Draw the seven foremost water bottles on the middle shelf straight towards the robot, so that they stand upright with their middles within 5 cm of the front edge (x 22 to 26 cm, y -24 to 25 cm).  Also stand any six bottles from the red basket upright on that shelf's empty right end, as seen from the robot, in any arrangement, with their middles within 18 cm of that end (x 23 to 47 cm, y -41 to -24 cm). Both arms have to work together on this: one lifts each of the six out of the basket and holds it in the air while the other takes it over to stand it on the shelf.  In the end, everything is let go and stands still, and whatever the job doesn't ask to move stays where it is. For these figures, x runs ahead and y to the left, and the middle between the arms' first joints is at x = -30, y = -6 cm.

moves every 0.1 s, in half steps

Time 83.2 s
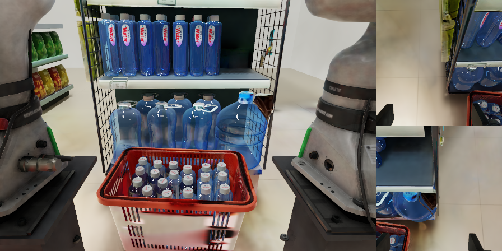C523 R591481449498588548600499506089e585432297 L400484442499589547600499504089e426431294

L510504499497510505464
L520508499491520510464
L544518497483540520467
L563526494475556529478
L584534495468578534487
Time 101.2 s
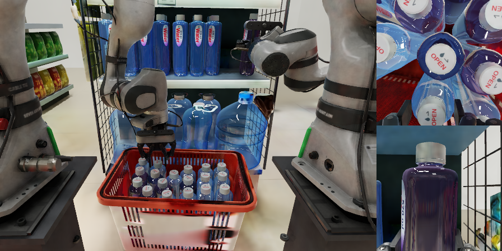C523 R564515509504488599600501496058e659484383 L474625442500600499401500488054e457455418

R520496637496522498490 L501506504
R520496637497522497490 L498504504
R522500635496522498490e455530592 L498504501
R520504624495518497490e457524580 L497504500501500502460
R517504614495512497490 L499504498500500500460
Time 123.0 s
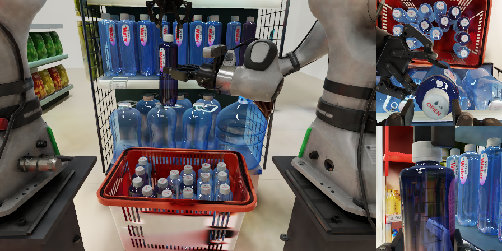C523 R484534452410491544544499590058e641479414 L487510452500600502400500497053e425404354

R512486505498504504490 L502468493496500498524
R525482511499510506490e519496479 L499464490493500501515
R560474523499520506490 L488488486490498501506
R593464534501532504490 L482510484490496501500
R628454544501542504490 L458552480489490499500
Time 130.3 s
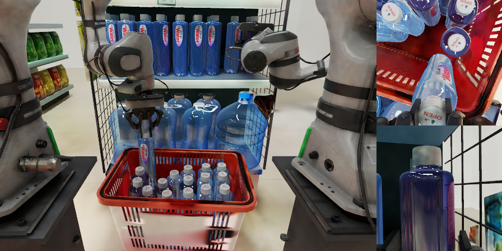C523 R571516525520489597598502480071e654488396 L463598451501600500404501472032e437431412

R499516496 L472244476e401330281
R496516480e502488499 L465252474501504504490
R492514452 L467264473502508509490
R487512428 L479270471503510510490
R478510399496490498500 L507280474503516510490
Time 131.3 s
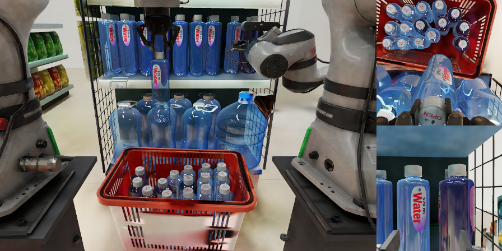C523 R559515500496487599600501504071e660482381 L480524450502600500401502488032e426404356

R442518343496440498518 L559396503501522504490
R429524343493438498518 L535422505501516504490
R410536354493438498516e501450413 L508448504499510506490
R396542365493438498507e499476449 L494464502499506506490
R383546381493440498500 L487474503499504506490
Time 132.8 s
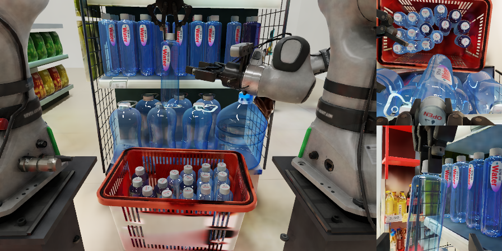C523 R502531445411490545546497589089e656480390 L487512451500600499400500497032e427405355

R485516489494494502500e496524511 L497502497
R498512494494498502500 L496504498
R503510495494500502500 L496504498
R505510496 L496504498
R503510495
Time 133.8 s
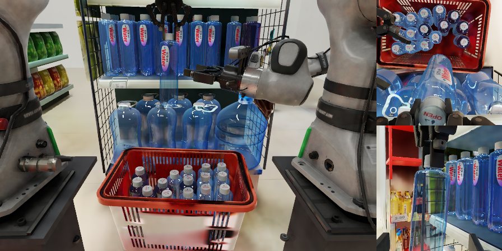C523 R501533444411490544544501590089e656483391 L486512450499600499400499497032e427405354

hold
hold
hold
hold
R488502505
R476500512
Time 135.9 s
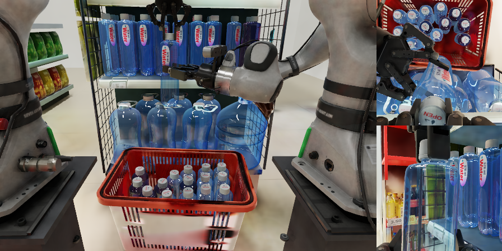C523 R484533452411490544544501590059e643484413 L487512451500600500400500497032e426404354

R501496504502500499460 L502502493
R501496502500500500460 L504502492498500501540
R502496499498498501460 L504502492498500501540
R502496499497498503460 L504488492498500501540
R499492498 L501474494498500501531
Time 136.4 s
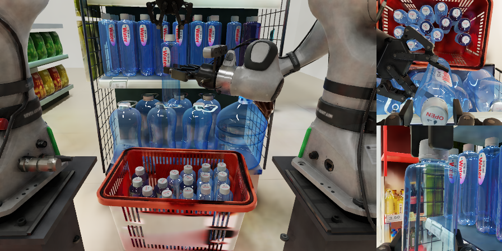C523 R484534453411491544545499589058e641478414 L487511451500600501400500497055e426404353

R508484501499502506490 L496462495497500500522
R521480506501506504490 L496454498497498500513
R558468522501516504490 L493474488
R593458534501526504490 L492498478
R629444549501534504490 L488536448e485500476
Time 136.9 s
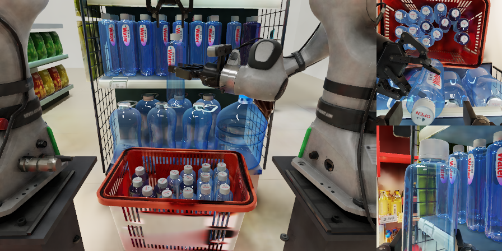C523 R488534455413492548548500588058e644478411 L487505450500600502400500497073e426405350

R651436554503540503490 L484568422e481502461
R660432554504542502490 L478600389
R659430550504542502490e569464339 L472620372
R652432545504542502490e554470340 L467634369502498499481
R646432545504540502490 L463642374504498499481
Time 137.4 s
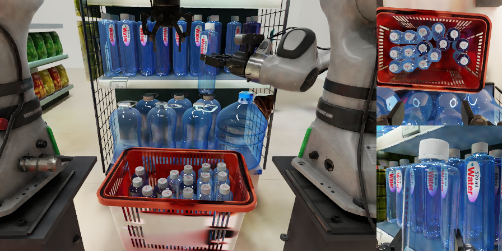C523 R520525468429491570570502571058e657470384 L486523429499600498400499498064e423405343

R635436541506538501490 L465650392504498499485
R627438540506536498490 L469658406504498499494
R597448529506526498490e514498398 L475664430
R569458521506520498490e510508421 L482670444
R535468507504510499490 L492676462
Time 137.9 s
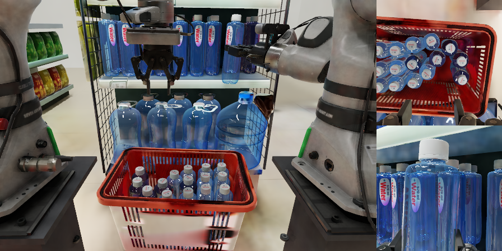C523 R541518476444491583583501556058e660466365 L480550414498600503400499497053e425405346

R513474503504506499490 L500682474
R499476498 L507684484492498496500
R494476499506500501490 L518690485488498492500e583586785
R494478499506500501490e510538484 L521704485488496492500e624618759
R497478500506500501490e509542482 L516722484486496493500e680652717
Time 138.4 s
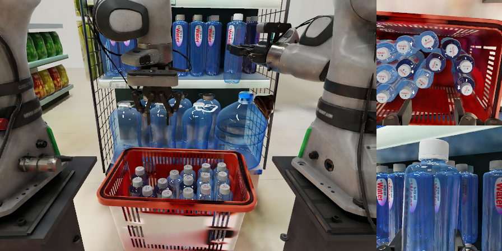C523 R542518475445492583583501556058e660466363 L481572414500600504400500497053e435410377

R498478501506502501490 L507732484489498499500e722676667
R503482503 L496736485490500503500e746698618
R504488505 L486706493494502508500e722684576
R503494500 L482668500496504508500
Re504524492 L488612505498504507500
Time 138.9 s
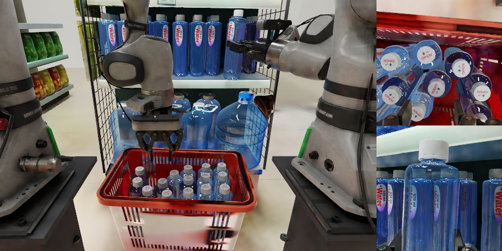C523 R542515476446489583584500555058e661470361 L481601410500600500400500496053e463432394

Re503516497 L493564511
R500506500 L494532508
R500508500 L492514506
R500508500 L490510503
R500508500 L490510498
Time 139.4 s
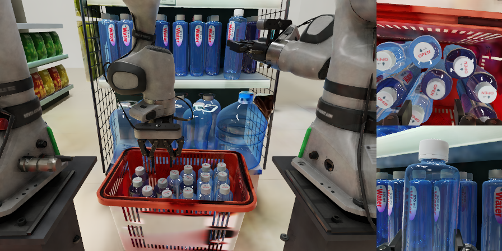C523 R542514476446489583584500555058e662472360 L482606412499600501400499497053e468438395

R498506501 L491510495
R498506501 L493510495
R498504501 L495510497
L499506498
hold
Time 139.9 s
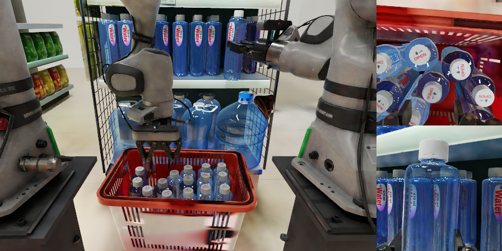C523 R542515475446490583584500554058e662473360 L480607411499600500400499497053e469439396

hold
hold
hold
hold
hold
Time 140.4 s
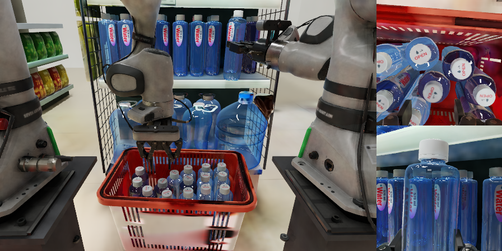C523 R541515476446490583584500555058e662473361 L481608412499600500400499497053e470440396

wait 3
R509502511500506500490 L501512502
R515504521500512500490 L501526502
R531504547500528500490 L504558505
R542504569500540500490 L505588509
R548504585502546499490e500534557 L505598509
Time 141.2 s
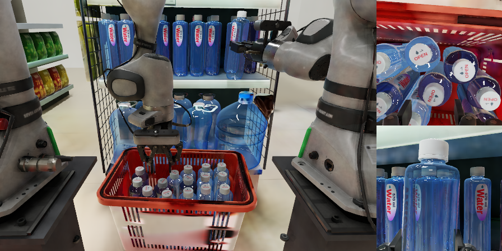C523 R547516483458490590591501542058e662474364 L481612412500600499400500497053e472445397

R547504594502546499490e499544568 L504596507
R536500603502538499490 L504582505
R527496608500530500490 L504566507
R508490610501514502490 L503542510
R495486613503502500490 L502526512
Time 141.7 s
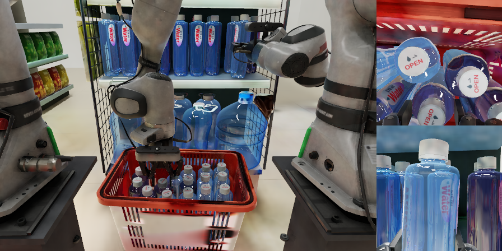C523 R553517500478491597597500523058e660478378 L481624411500600498400500498053e479457398

R489484605 L502514512
R484484597503494500490 L501508510
R483484577503494500490e479494559 L499506508
R483484561501494502490e481490549 L501506507
R488484539 L498506504503500500460
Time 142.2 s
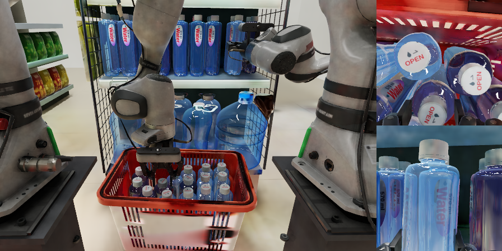C523 R550517515477491597597499523058e657480389 L482625412500600499400500497052e480459397

R492484522 L498504501503500500460
R496494511 L498504501502500499460e497500505
R501504507 L497502500500500500461e492496509
R501508504 L496486498497502500469
R501512504e495488509 L493472498497502500470
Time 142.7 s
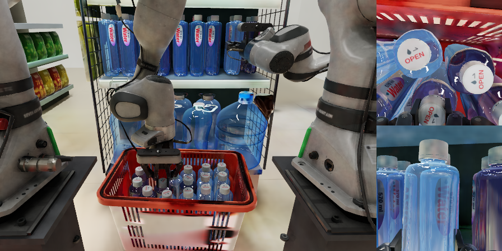C523 R550517516477491597597500523058e656479391 L482626413500600501400500496031e481458396

R501512504e493486511 L493442498497502500470
R500512503 L493410498
R498512504503496500514 L495356497
R498512504502496499514 L497308497
R498512504502496499514 L497268497
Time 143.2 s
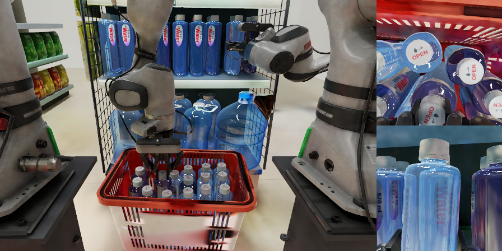C523 R550517517477490597597501523064e656479391 L482618413500600499400500497031e475450398

R498512501502496499508 L493242501
R501512486 L483228504
R507512468 L470226507506504501490e263284309
R515506443 L457228507509504505490e339318194
R522498417 L447228505510506509490e391360115
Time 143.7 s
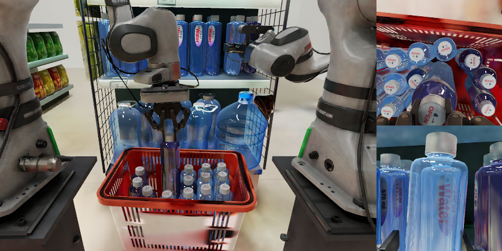C523 R549518515475489596597500525072e656478390 L488581414505600495400504493031e438417390

R526494387499504498500 L447222518510508512490e415398095
R527492363500508500500 L453208531510508509490e423432098
R503492344500492500500 L462202563511508507490e433458150
R476492333500472500500 L476206593511508504490e445482221
R444498336499452498518e518482378 L495230634517508502490
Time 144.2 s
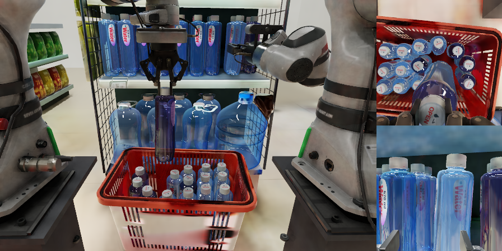C523 R548518492466489593594500534073e660475376 L485543423501600495400501495031e428405354

R426506343499440498518e514492398 L500274653517506502490
R411518358499440498516 L500336641507504502490
R395520371500442500507 L498380632499502506490
R380526381498446501500 L494416606498502507490
R370534384498448501500 L498438582495502507490
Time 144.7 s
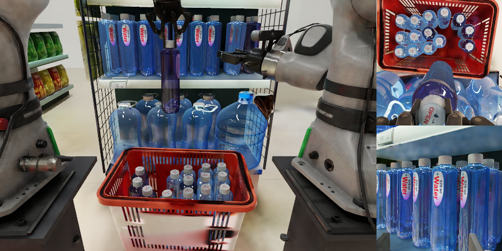C523 R533522470436490576577499564089e662474366 L487518444503600501400503496031e427405348

R363540388500450503500e495558569 L497458552497502505490
R361540392500452503500e489564587 L492468530498502507490
R367538400499454506500 L487470519501502507490
R376534410499458506500 L482470513502502509490
R407526435499468506500 L479468512502502509490
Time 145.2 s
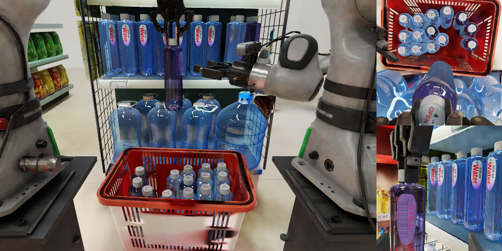C523 R507532448414491550550498586089e659480384 L489516449503600498400503496031e427405355

R430518454499478506500e478536565 L479468512504502507490
R460506476498490504500e488526536 L482472513502500506490
R481500490 L486478509e492498494
R494492499 L490488501
R501490502499504506500 L495494497
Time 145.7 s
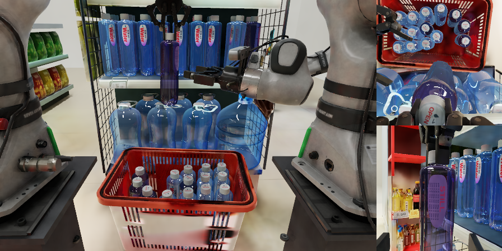C523 R500535443410492542543499590089e656482392 L487512451500600499400500497031e427405355

R501490502499504506500 L499500493
R501488502499504506500 L502502493
R501488502499504506500 L501504494
R501488502499504506500 L499504496
R501490502 L497504497
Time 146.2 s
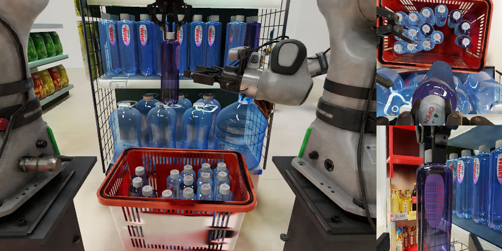C523 R501534444410491543544500590089e656483391 L487512451500600499400500497031e427405354

R502492499 L496504498
R500494497 L497504500
R499498496
R499500496
R499502496
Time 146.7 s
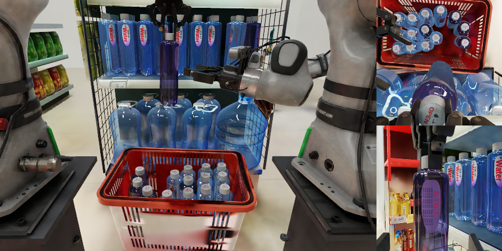C523 R501533444411489544545501589089e657485390 L487512450500600499400500496031e426405354

hold
hold
hold
hold
R488502505
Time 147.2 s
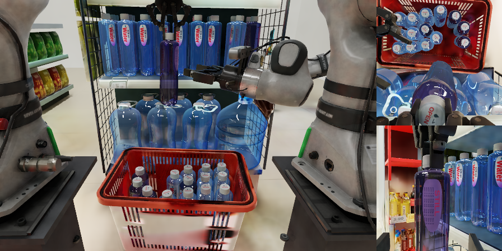C523 R501533444411489544545500589089e656485391 L487512450500600499400500496031e426404354

R475500510
R445498525
R418498539e441502611
R408498545e430496623
R406500544
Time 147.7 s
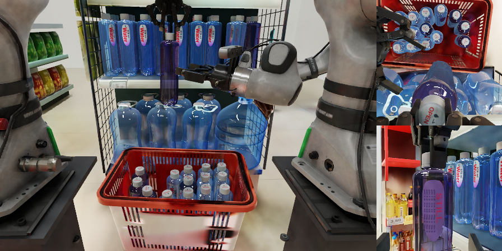C523 R493533447412489545546500589089e652486400 L487512450500600499400500496031e426404354

R423500538
R440500537e443480576
R464498532e463480546
R482496525
R493496519
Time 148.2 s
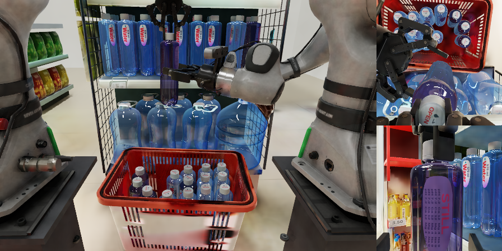C523 R484533450411488544544500590089e644485411 L487512450500600499400500496031e426404354

R496496517
R496494514499500498460
R496494514499500498460
R495494509500500497460
R495496507500500497460e484462516
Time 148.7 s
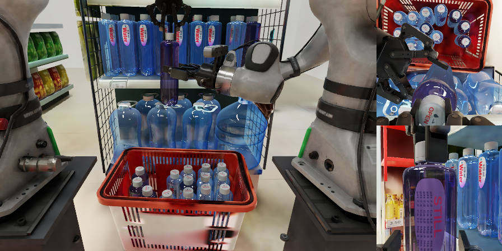C523 R484533451411489545545501589069e644485411 L487512450500600499400500496031e426404354

R496500501500498497460e484464516
R495502497500498497460
R496502495499498498460 L502500499500500500540
R497500497500498500460 L502498499500500500540
R499500496498498501460 L504482499500500500540
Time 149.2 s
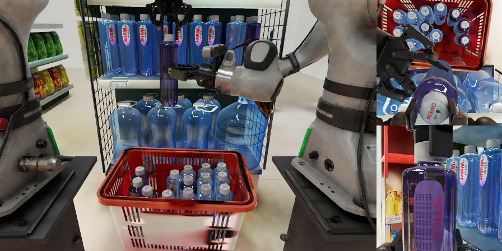C523 R484533452411491544545499589058e642480414 L487512451500600500400500497040e426404354

R499494498 L502472496500500500532
R512486505499504506490e509496490 L499464493497500500523
R525482511499508506490e519496479 L497462490494500502514
R560472523501520504490 L487482482491498502505e488498495
R595464536501532504490 L479506478490498501500
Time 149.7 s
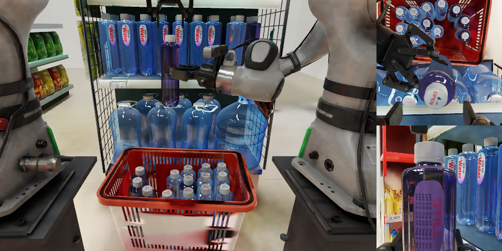C523 R486534453412492546546500589058e643478412 L487504452500600504400500497073e426405350

R628454544501544504490 L457546461490494501500
R652448548503550503490 L435576447491490502500
R661444546504552502490e588486343 L411610428493486501500
R661442543504552502490e579490335 L398630415496484498500
R655438543507552502490 L395646411497484497481
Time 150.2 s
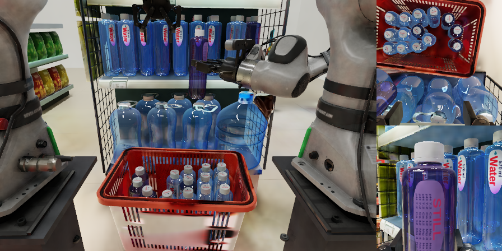C523 R509530463426493567567501574058e654473394 L478515445499600501400499491073e424405346

R649432542507552502490 L396656412499486498481
R644430542507552502490 L409662422499488498485e487498506
R641432541507550499490e526498356 L424666431499490498494e494494546
R633436538507546499490e519506367 L443670444497492497500
R627438537507544499490 L459676454496494498500
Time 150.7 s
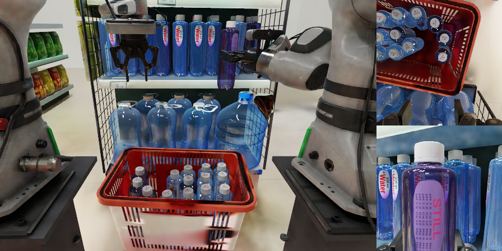C523 R539522473452493587588501548058e661470368 L461545433500600504401500483053e423405348

R600444529508536501490 L475682466492496499500
R571448519508528501490 L487686475490496501500
R535458507507518499490e505530449 L496690483489498499500
R514464501507510499490e505534465 L506696485487496497500
R502466499508506501490 L507702486486496496500e581618747
